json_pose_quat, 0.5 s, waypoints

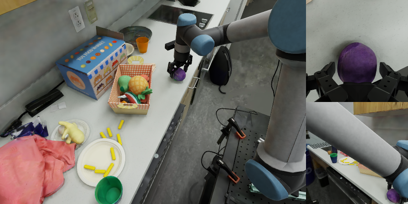R 539 -260 31, 0 0 -100, -47 -88 0, 84. Camera 335 411 631, 30 -56 -77, -88 -48 0
{"arm": {"position": [0.539, -0.260, 0.031], "rotation": [0.001, 0.970, -0.242, -0.002], "gripper": 0.084}}

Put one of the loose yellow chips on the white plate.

{"arm": {"position": [0.541, -0.239, 0.135], "rotation": [0.004, 0.967, -0.253, 0.003], "gripper": 0.085}}
